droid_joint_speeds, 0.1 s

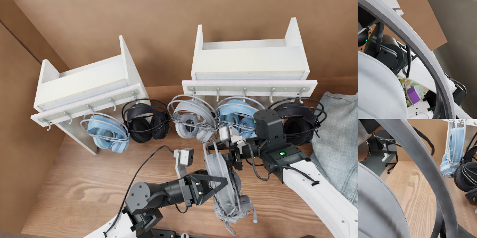R joints 23 77 53 -7 -72 -28, 233 20 290, -12 98 -16, 99 11 -3, 36. L joints -49 43 23 41 28 -75, 135 -21 370, 20 -93 30, -47 17 87, 40. Camera -9 -15 859, 53 20 -82, 11 -98 -17

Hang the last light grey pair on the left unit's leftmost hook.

[0.01, 0.01, 0.01, 0.02, 0.01, 0.02, 1.00, -0.05, 0.00, -0.01, 0.01, -0.09, -0.01, 1.00]
